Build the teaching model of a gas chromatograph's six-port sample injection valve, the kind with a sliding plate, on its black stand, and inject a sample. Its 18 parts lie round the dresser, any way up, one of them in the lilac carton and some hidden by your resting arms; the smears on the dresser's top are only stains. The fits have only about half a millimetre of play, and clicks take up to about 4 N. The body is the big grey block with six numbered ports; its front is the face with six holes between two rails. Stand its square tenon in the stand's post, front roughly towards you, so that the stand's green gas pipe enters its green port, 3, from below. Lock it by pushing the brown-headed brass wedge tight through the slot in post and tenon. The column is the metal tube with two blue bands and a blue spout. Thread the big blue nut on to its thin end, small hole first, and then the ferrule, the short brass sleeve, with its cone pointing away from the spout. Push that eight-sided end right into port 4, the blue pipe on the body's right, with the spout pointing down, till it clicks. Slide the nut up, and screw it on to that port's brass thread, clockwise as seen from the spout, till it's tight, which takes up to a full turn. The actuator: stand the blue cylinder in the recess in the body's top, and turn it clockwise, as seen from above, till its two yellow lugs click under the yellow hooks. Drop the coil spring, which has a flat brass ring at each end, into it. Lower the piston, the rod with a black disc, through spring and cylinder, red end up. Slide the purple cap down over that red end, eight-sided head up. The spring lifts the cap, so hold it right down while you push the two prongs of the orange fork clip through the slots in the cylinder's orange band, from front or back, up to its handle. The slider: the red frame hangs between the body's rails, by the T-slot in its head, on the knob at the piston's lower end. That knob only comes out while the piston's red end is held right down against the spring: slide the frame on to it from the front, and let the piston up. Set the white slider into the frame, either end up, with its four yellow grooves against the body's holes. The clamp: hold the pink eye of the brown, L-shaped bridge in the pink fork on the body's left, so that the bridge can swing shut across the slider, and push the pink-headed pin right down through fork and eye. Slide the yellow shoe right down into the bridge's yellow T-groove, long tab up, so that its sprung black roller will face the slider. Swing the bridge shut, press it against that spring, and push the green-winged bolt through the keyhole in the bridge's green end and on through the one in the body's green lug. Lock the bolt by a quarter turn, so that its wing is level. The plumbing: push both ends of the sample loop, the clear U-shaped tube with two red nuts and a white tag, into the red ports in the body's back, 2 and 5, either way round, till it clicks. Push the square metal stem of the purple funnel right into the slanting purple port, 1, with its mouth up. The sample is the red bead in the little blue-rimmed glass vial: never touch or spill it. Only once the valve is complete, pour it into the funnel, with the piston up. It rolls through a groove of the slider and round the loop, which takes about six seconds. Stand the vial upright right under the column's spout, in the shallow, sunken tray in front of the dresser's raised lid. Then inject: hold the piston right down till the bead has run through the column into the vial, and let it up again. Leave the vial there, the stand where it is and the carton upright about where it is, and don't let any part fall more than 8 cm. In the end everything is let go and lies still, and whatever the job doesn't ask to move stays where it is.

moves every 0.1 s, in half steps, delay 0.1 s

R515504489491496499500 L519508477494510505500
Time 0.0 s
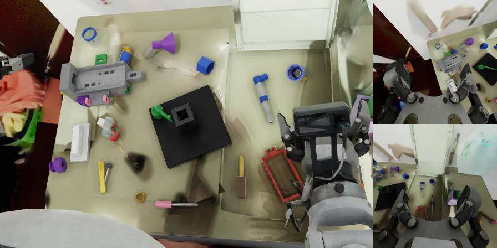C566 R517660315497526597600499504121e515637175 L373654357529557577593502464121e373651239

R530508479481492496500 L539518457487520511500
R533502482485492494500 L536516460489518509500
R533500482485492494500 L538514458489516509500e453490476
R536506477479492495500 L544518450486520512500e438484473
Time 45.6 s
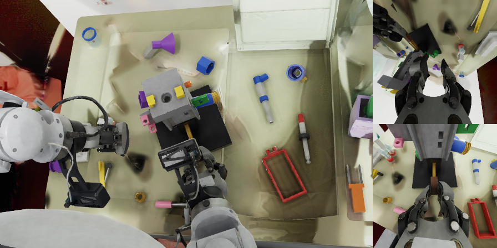C566 R458697307473550582595501531017e506645185 L424677310529593523404527512027e364551299

R495500514
R497498508
hold
hold
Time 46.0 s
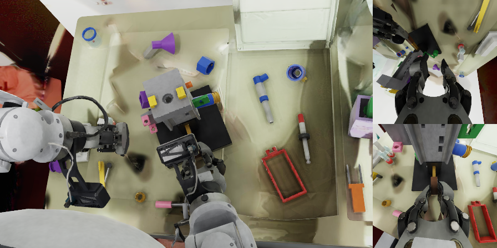C566 R458697309473550582595501531017e505646187 L424677310529593523404527512027e364551299

hold
R496500509
R494500518
R492500524
R492500524
R492500521
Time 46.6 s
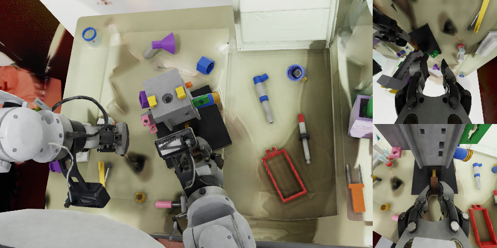C566 R457697313473550582595501531017e504648189 L424677310529593523404527512027e364551299

R493500517
R495500514
R495500514
R495500514
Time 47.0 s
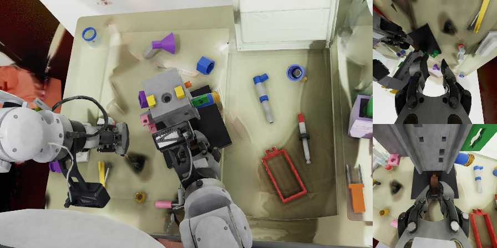C566 R456697316473550582595501531017e502649192 L424677310529593523404527512027e364551299

R495500516
R497500510
R498500506
hold
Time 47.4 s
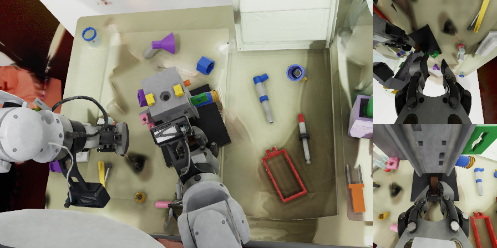C566 R455697318473550582595501531017e501650194 L424677310529593523404527512027e364551299

hold
hold
R500500503
R499500504
R499500504
R499500504
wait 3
R500498503500500500514
R500498503500500500512
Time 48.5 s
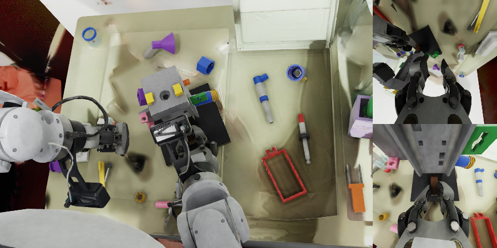C566 R455697318473550582595501531018e501650194 L424677310529593523404527512027e364551299

R502500501500500500509
hold
hold
hold
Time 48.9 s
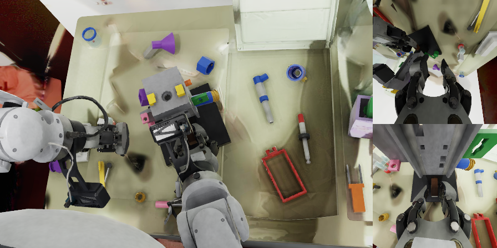C566 R454697319472550582595501531027e501650194 L424677310529593523404527512027e364551299

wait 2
R500502497
R509484470
R519466442
R514476456
R504496481
hold
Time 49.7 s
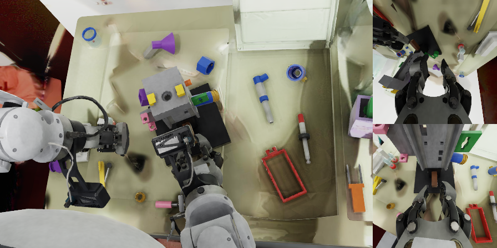C566 R457693311472550582595501531027e504647188 L424677310529593523404527512027e364551299

hold
hold
R508470499500484500538
R520440497500468500538
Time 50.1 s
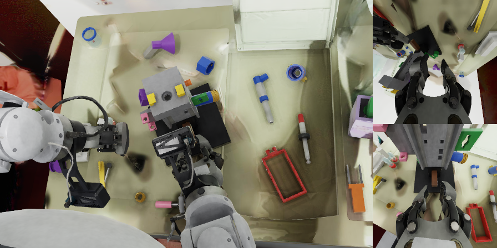C566 R457692311470551581594502534034e505647188 L424677310529593523404527512027e364551299

R535422503502464497525
R535422503502464497507
R534422505502464497500
R534424505504464495500
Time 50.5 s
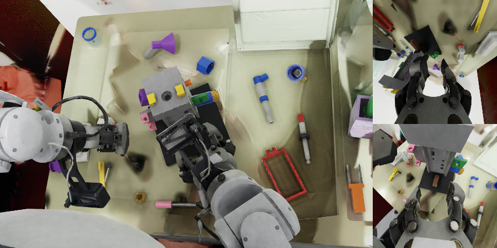C566 R460678309449551569582503558065e518647191 L424677310529593523404527512027e364551299

R534424505504464495500
R534424505502464497500
R535424506504464498500
R535424506505464496500
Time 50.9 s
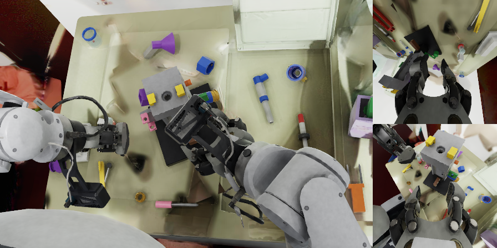C566 R465664308432552552562503578065e530648202 L424677310529593523404527512027e364551299

R536426509504464495500
R536430511502466494500
R534444532497468488500
R529454553492470484500
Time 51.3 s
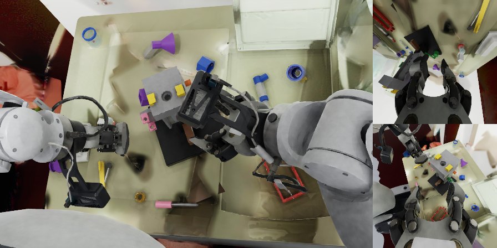C566 R470650308421553531539504592065e545644220 L424677310529593523404527512027e364551299

R517480572490482480500e555436639
R507500582488494479500e530440623
R503512574485496479500
R496516574486498482500
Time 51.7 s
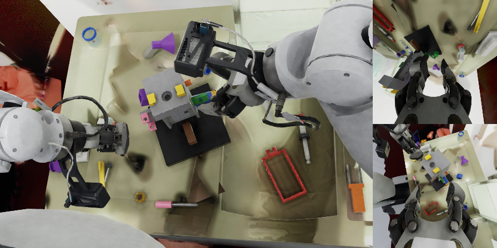C566 R473648320426565516529509595065e553634245 L424677310529593523404527512027e364551299

R487520572487502483500e480466586
R485524568487504483500e481458580
R494514545494502488500
R494520543494502491500
